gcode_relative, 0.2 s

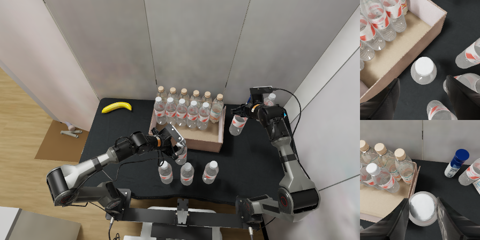R 356 -245 339, 64 10 -76, 16 -99 0, 32. L 213 55 256, 40 -47 -79, -77 -64 -1, 61. Camera -163 2 1057, 53 4 -85, 6 -100 0

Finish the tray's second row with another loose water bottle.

T1 G91 G1 X10.4 Y45.4 Z13.4 A1.8 B-0.4 C3.9 S0.0
T2 G91 G1 X0.0 Y0.0 Z0.0 A0.0 B0.0 C0.0 S62.0
